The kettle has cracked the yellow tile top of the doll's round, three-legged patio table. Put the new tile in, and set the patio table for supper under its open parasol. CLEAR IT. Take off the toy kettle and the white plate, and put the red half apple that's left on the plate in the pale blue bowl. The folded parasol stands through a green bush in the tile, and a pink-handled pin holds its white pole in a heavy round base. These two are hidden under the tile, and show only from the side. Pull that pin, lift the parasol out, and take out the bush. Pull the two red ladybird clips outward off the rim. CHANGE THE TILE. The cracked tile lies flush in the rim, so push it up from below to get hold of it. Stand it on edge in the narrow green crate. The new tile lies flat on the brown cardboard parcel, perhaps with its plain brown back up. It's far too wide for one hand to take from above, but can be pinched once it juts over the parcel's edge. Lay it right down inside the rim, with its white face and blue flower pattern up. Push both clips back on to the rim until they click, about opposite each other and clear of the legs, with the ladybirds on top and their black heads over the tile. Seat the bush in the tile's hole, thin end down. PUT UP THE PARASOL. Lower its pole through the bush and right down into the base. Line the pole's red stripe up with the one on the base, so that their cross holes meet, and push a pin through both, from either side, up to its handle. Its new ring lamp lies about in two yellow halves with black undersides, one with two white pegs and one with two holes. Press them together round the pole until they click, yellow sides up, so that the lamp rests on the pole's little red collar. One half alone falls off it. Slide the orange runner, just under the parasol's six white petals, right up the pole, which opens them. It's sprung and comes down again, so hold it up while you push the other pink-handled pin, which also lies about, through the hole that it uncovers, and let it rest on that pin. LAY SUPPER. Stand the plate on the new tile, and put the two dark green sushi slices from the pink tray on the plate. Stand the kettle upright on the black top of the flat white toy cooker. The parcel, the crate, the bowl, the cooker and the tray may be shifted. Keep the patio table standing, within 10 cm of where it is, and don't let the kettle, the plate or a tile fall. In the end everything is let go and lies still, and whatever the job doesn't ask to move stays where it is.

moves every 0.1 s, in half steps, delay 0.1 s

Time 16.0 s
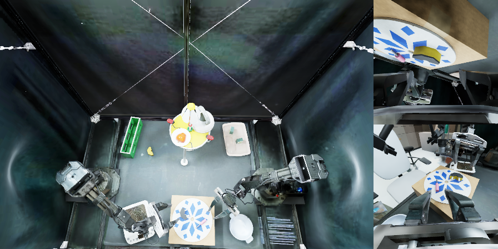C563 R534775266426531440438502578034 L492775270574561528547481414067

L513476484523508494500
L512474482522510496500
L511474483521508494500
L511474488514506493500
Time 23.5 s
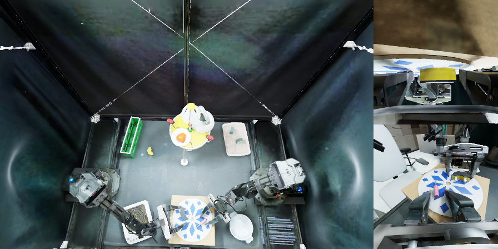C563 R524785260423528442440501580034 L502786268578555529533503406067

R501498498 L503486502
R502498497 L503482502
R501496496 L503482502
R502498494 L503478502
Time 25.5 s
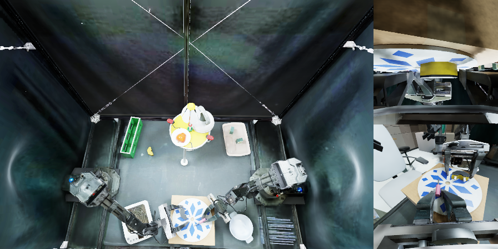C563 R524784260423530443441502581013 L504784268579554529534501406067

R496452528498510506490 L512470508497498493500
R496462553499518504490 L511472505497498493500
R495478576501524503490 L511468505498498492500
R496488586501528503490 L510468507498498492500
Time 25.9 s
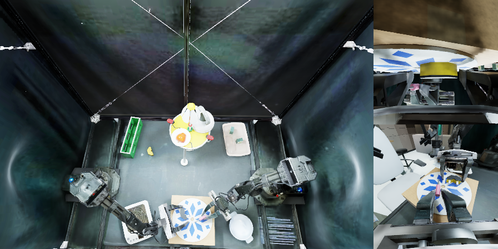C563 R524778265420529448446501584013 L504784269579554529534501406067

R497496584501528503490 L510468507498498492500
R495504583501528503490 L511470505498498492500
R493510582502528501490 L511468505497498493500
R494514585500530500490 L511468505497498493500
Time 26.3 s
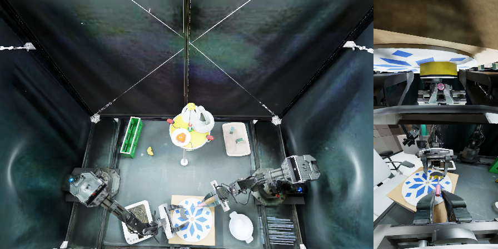C563 R523779280412529463462501592013 L504784269579554529534501406067

R497510558500520500490 L511470505497498493500
R498516557501518503490 L511468505498498492500
R500524565502522501490 L511468505498500492500
R498530578502526501490 L511470505498500492500
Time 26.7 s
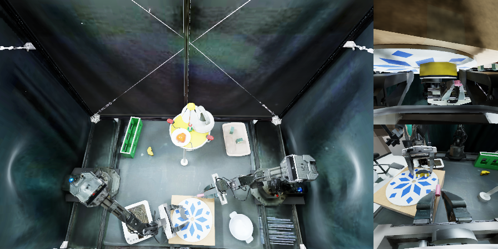C563 R523781291408529476475501597013 L504784269579554529534501406067

R499522559502520501490 L511468505498498492500
R504526555502520501490 L510472507497498493500
R505532561501522503490 L510470507497498493500
R506538574502526501490 L510472507497498493500
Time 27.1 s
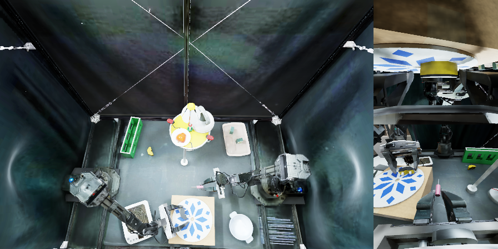C563 R523786302405530488488501599013 L504784268579554529534501406067

R506528557502520501490 L510470507497498493500
R510530554502518501490 L510470507497498493500
R512536561502522501490 L510470507498498492500
R515538568502524501490 L512468508498498492500
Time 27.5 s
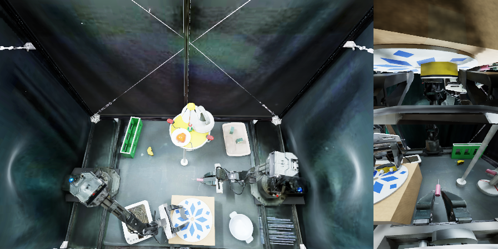C563 R523792313404530501502502600013 L504784268579554529534501406067

R511528553503518502490 L510470507498498492500
R509526540503514502490 L510470507497498493500
R508524534503512502490 L509470508497498493500
R507522533503512502490 L509470508497498493500
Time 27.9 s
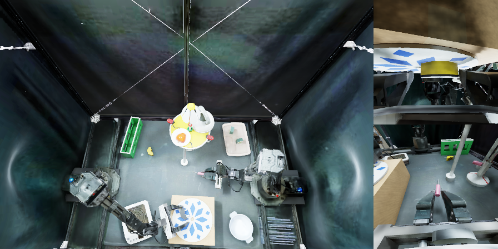C563 R525798322405530512513502599013 L504784268579554529534501406067

R506516530503510502490 L509470508498498492500
R501508524503508502490 L511470509498496492500
R498508518503504502490 L509470508500498493500
R499510512 L509470508499498494500
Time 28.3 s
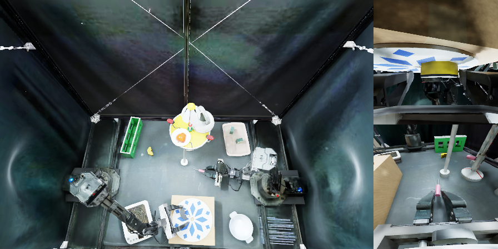C563 R527802326406530518519501598013 L504784268579554529534501406067

R499510512502502504490 L510472507497498493500
R499510509 L510470507497498493500
R498504506 L510470507497498493500
R498502503 L511470505497498493500
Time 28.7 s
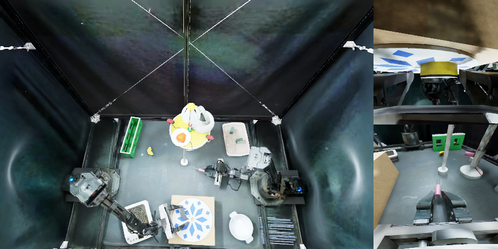C563 R527805328407530520521502598013 L504784268579554529534501406067

R497502501 L510468507498498492500
L511468505498498492500
R496496499 L510468507498498492500
R497494501 L510470507498498492500
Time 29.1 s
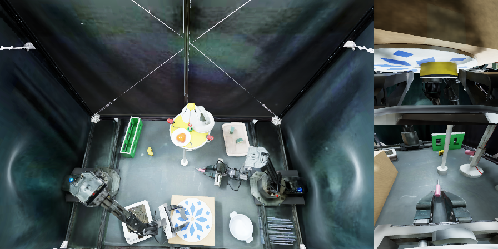C563 R527806328407530520521502598013 L504784269579554529534501406067

R497494501 L511470505498498492500
R498496499 L510470507497498493500
R498494499 L510472507497498493500
R497494501 L510472507497498493500
R496494499 L510470507497498493500
R497494501 L510470507500498493500
R498494499 L510470507498498492500
R497492501 L510470507497498493500
R498494499 L512470508497498493500
R497494501 L510470507497498493500
R497492501 L510470507498498492500
R498494499 L510470507500498493500
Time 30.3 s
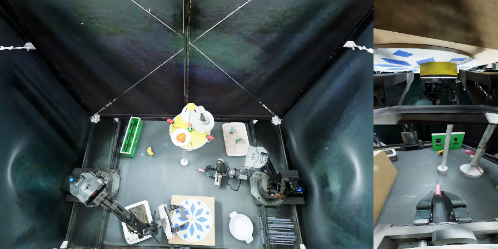C563 R527806328407530520521502598013 L504784269579554529534501406067

R497494501 L511468505498498492500
R497492501 L511470505497498493500
R494492501 L511470505497500493500
R497494501 L511470505497498493500
R498494499 L510470507498498492500
R497494501 L512468508498498492500
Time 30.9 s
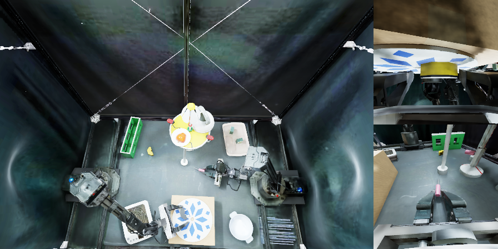C563 R527806328407530520521502598013 L504784268579554529534501406067

R497494501 L510470507500498493500
R497494501 L510470507500498493500
R497494501 L510470507497498493500
R498494499 L511472505497498493500
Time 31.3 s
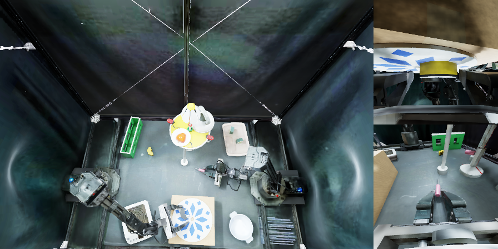C563 R527806328407530520521502598013 L504784269579554529534501406067

R497494501 L511470505497500493500
R497494501 L510470507500498493500
R497494501 L511470505498498492500
R497494501 L511474505499498494500
R497494498 L509482504
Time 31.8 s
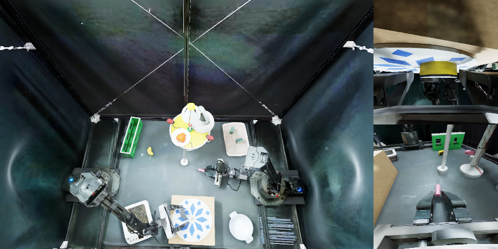C563 R527806328407530520521502598013 L504784269579554529534501406067

R497494498505500503490 L509484504
R495498497 L509482504
R494502494 L509480504499500494500
R496506492 L509478504499500494500
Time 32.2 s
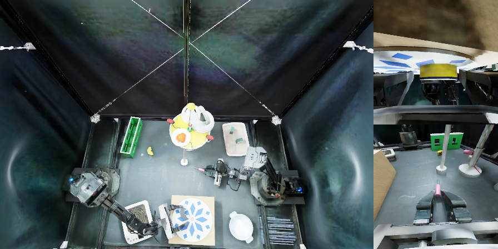C563 R527807329407529522523501597013 L504785269579554529534501406067

R496508495 L509476504497500493500
R495502497 L508478506499498494500
R496502495 L508476506499498494500
R496504495 L508476506499498494500
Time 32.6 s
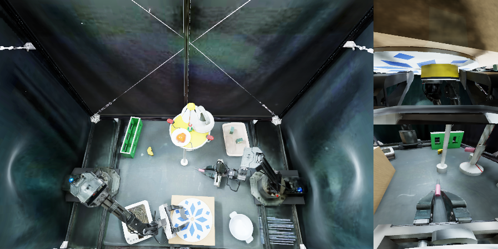C563 R527808329407529522523501597013 L504785268579554529534501406067

R498506496 L510476507499498494500
R500500500500500500490 L500500500500500500500
R500500500
R501498498 L501494498
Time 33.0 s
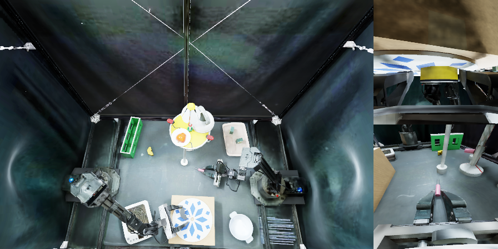C563 R527808329406528522523501597013 L504786268578555529534501406067

R501496498 L502490504
R501494498 L501488503
R502494497 L501484503
R501492496 L501484503
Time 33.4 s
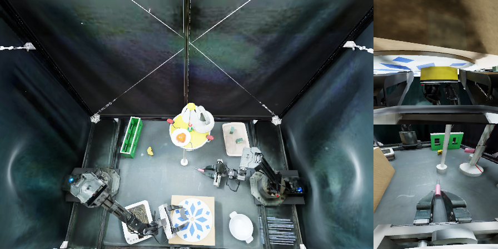C563 R527808329407528522523501597013 L504786268578555529534501406067

R502494497 L501484503
R501494496 L501484503
R501494496 L501484503
R502494494501498503523 L501484503499498497460
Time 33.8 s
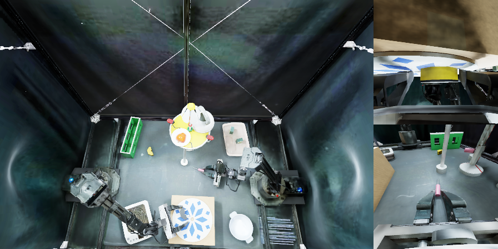C563 R527808329407529522523501597013 L504786268578555529534502406067

R501494496501498503523 L502484504498498496460
R499492497501498503517 L503484499498500496460
R501494496 L503484499498500496460
R502496497 L503486499498500496460
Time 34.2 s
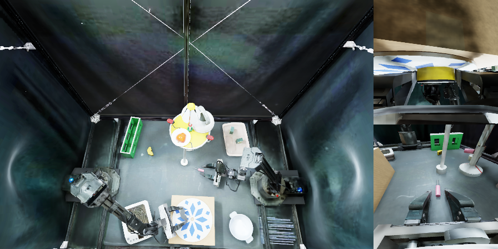C563 R526808329407528522523501597034 L504786269578555530534502406054

R504498498 L501486498
R502496497 L501484498
R501496498 L502486501
R502496497 L503484499
R507494497 L503486499
R507490497 L503484499
R516478494 L503474499
R522464493 L503466499
R530448494503498502500 L501452506491496496490
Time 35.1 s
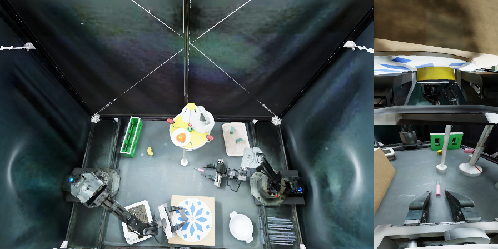C563 R528807328407529522523501597034 L503786269578555530534502406054

R532440495505498503500 L502442511486494496490
R534432506513496506500 L496444524478488497490
R532426514519492511500 L492452533471484500490
R527422525529490514500 L488462543467480500490
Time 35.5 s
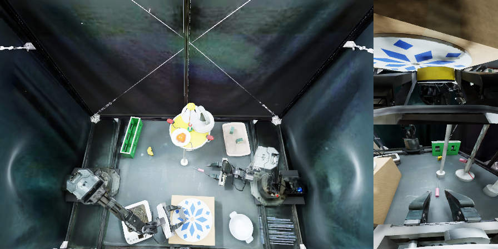C563 R533797328406525521521497598034 L502782270575560528538495408054

R523420530534490518500 L486468543464480500490
R517440521527492513500 L490474534472484498490
R516438520527492513500 L491474532471484497490
R518432519533490515500 L488476536468480498490
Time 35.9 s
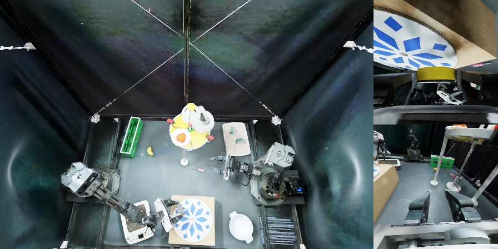C563 R536785334403514521518483597034 L499780275571566524548480415054

R516446520527494513500 L492478531473484497490
R513456516522496510500 L491478532471482497490
R509456508521494509500 L486478536465480498490
R510452514522496510500 L485476541459476497490
